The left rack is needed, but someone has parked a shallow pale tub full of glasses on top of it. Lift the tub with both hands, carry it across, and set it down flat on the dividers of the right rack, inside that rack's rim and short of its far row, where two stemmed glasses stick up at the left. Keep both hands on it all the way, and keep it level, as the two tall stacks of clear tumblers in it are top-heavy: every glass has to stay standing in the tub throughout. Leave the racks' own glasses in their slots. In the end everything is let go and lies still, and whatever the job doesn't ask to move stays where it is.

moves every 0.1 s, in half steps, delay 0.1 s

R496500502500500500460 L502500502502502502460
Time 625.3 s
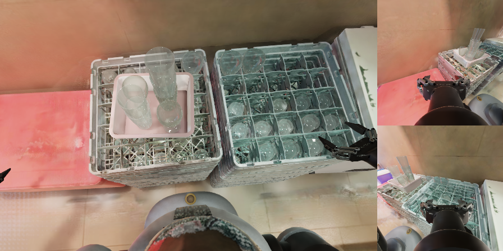C571 R611670309462555574589501545101e618637166 L361674286535556575592496460101e394651164

R492502502500500502460 L506500504502504504460
R468504511496502506460e508468502 L519504511509512512460e499476488
R451506520494506510468e514460505 L529506519513518521469e499474488
R429514521493504512480 L541510526517526529481
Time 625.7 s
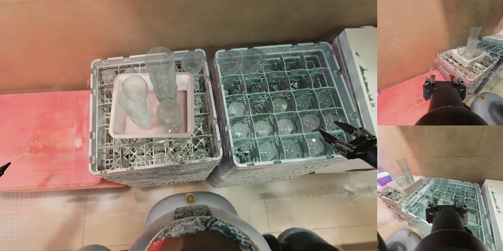C571 R608670311462555575590504543055e620635167 L363674287536555576589505455055e394649163

R419516526491506516490 L551508532521532533491
R409512532493506518500e529482529 L551510532523532533500
R409510532493506518500e536468534 L552510534524532535500e498494500
R411520526489504517500 L554510534524532535500e494490502
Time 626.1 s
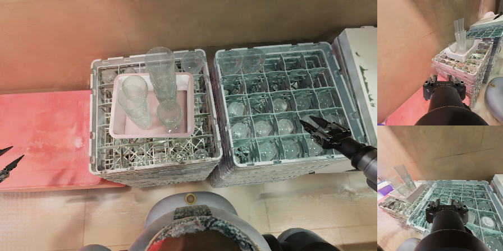C571 R593672318460553574591518537041e624632172 L373675294540552576572534439041e394650164

R411516526491504516500 L556510534524534535500
R409512530493506516500e543476558 L554508534524534535500
R409512530493506518500e547464568 L554506536524534535500
R409520524491504516500 L556504536526534535500
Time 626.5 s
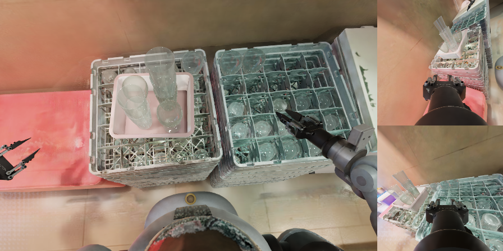C571 R575674325457552574590532530041e633629183 L384677300545550574542561433041e392650166

R413516526491506516500 L556506534526532535500
R411512528491506518500 L556506534524532535500
R411512528491506518500 L558506533524534535500
R411514528493506516500 L556504536526534535500
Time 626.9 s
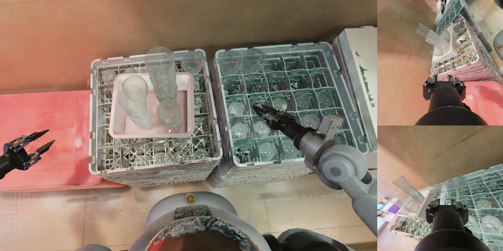C571 R558677332455551573586545522041e641626202 L394679307549550572507580440041e390652170

R411512528493506516500 L556506534523534533500
R413514528491506516500 L558506533523534533500
R415514528491506516500 L558506533526534535500e429292523
R417516530493506516500 L561508529524540537500e438324543
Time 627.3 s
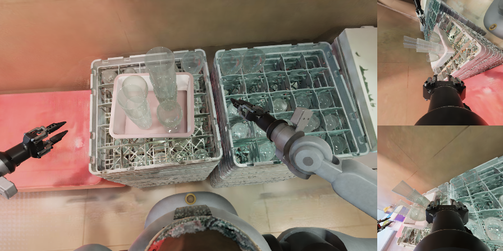C571 R540679338453549573581558513041e645622228 L404680315551551569474586457041e384646175

R417516530493506516500 L570508535526544541500e455406560
R421520528491506514500 L572506533524540537500
R425518527491506514500 L555504530523534531500
R441510525495504512500 L543504524519526523500
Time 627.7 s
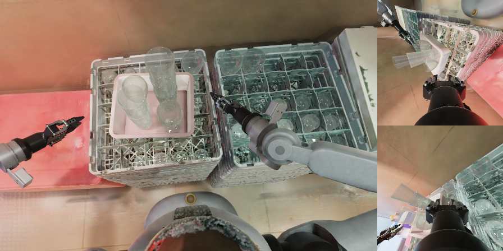C571 R524682345451548573573568505041e640617256 L416682321555554564441579484041e376627184

R453508520496504510500 L533504517513518517500
R472506511498504506500 L520502509506512510500e493482518
R486502505 L514498505504506504500e495482512
R496500502 L502498504
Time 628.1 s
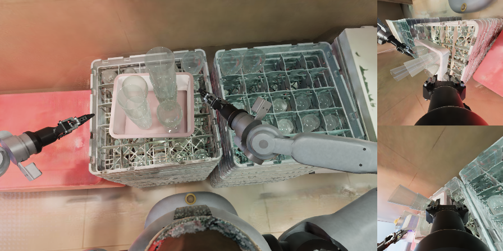C571 R515684348450546573569572502041e635617269 L421683324556555561431573497041e373626189

Re502510496 L502496500
Re504510496 L502498500
hold
hold
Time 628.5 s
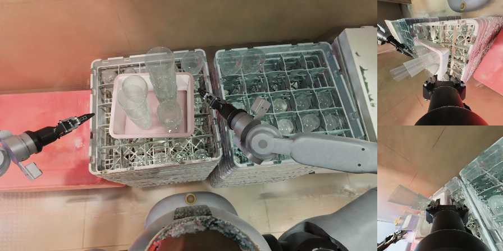C571 R515683348450546573569572502041e635618269 L422683325556555562431572498041e373625190

hold
hold
R496506504 L506504502
R492510508 L514510503
R479524517 L532528509500498500500
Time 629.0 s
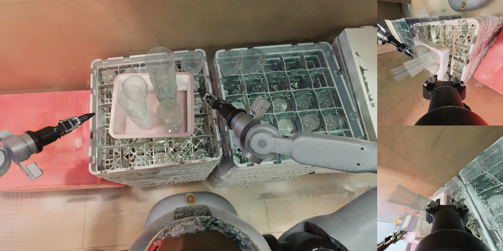C571 R515684349450546573569572502041e634619271 L422683325556555562431572499041e373625190

R469534525 L545542512
R465542526 L548550510
R463540524502502500500 L543546514
R467534517e470534539 L533538513
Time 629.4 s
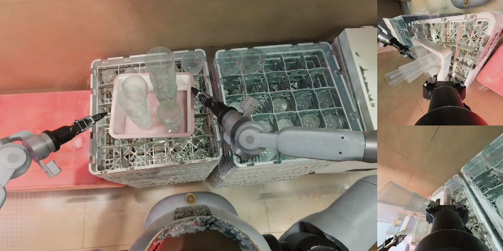C571 R508691353450546574569572502041e628621280 L431690328556554563432573499041e371623196

R472528511e479530525 L524532509
R486516509498500500489 L512520503500498502489
R494506504500500500489 L506512500500498502489
R498500502500500500462 L500508498498500502462
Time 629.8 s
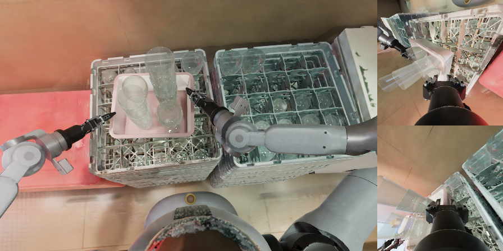C571 R504695356451546574569572502035e623626285 L436694330556554564431573499035e370623201

R498500498500500500467 L498508498498500502468
R498500500500500500480 L500504500498500500480
R496498500500500500485 L502500502500500500485
R496498500500500500485 L502500502500500500485
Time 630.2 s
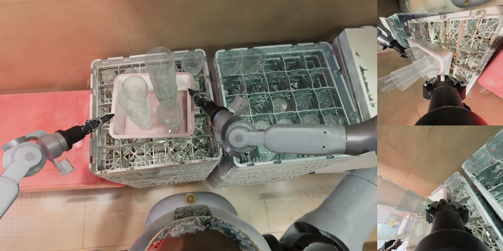C571 R504696356451546574569572501015e623626285 L435695330555554563431572498015e370623201

R498498500500498500485 L502500500500500500485
hold
hold
hold
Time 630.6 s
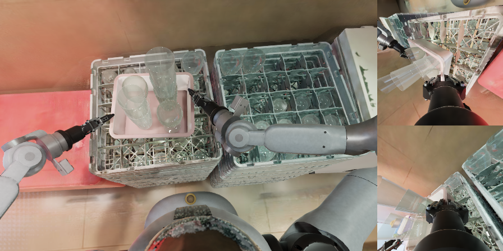C571 R504696356451546574569572502015e623626285 L435695330555554563431572498015e370623201

hold
R498494500 L502496500
R498490500 L502492500
R498470500 L502472500
R498450500 L502452502
R496418506504500504490 L500422510
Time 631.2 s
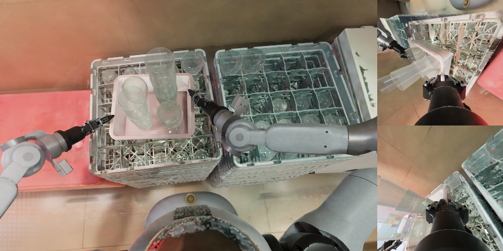C571 R504695354451549572570571500015e624624285 L435695328555556562430572497015e371623200

R495392514508500506490 L499398516506498498490
R495382514510500504490 L499392516508498498490
R494386510508500504490e515482481 L501396512506500500490
R494400510508500504490e513490483 L499410512
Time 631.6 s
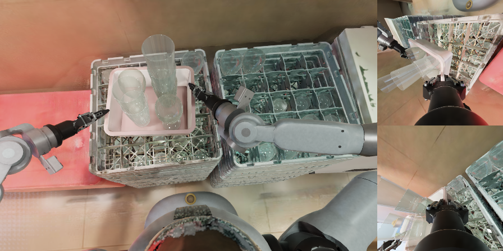C571 R505681354451549572571571499015e626619282 L436679328555556561431572496015e371624196

R494412510508500504490 L499424512506500500490
R494438508506500504490 L500450508
R494452510508500504490 L500462508506498500490
R494464508508500504490 L500476506
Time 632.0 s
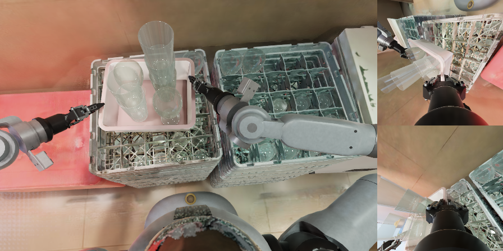C571 R504671355452549572570571499015e628617280 L435670329555556562430572497015e372625195

R494468508508500504490 L500480508
R494468508506500504490 L500480508
R494470508506498504490 L500480508
R494470510508498504490 L500480508
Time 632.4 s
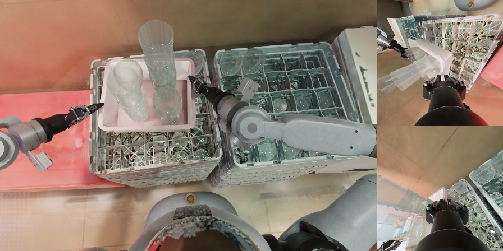C571 R504671354452549572570571499015e628617280 L435669329555556562430572497015e372625195

R494468510508500504490 L500480508
R496476506506500504490 L500486506
R496486502 L500492504
R496492500 L500496502
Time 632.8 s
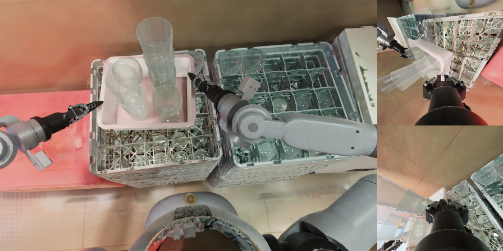C571 R504668356451547574569572501015e628617280 L435667330555555563430572498015e372625195

R496494500
R496496500
hold
hold
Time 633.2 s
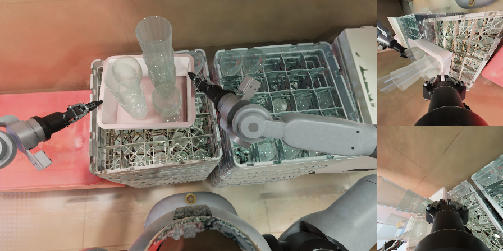C571 R504667356451546574569572501015e628617279 L435667330555555563430572498015e372625195

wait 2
R500500498 L504500500
R502500498 L506500500
R510500498 L512500499
R518502497 L520500499
R534504494 L534502498
R544504494 L546502498500502500490
R562508493498502498490 L562504499498504500490
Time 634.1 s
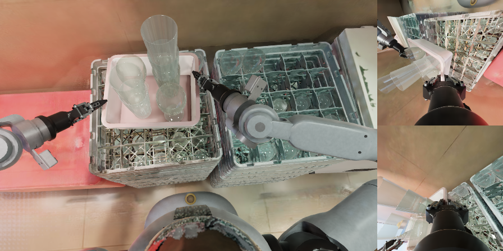C571 R509666356450545574569573502015e632617273 L440666330555554564431572498015e371625197

R576508491 L574504499
R594510490498504498490 L594504498500504500490
R604510489498506498490 L604506497500506500490
R620512487496506500490 L620506495498506500490
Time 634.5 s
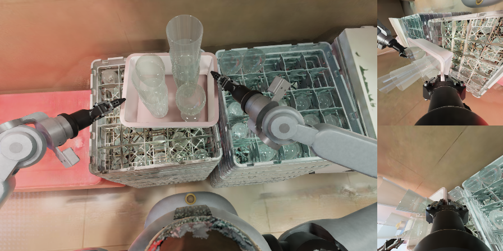C571 R525666355452544575569572502015e640619255 L456666331556554563431572499015e370623206

R630512488496506500490 L630504494498506500490
R640512488496506500490 L640504494500508500490
R646512488496506500490 L646504494500508500490
R652510489496508502490 L652502493500508500490
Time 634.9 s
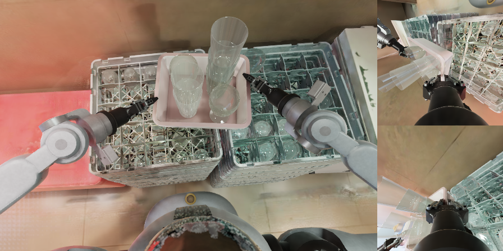C571 R552666353454545577570572500016e645621228 L482666332558555561431572500016e370618229

R654506491498508502490 L652500497500510500490
R652506491498508502490 L652498497502510500490
R650506491496508502490 L648498499502508502490
R642510492496508504490 L640502500502508502490
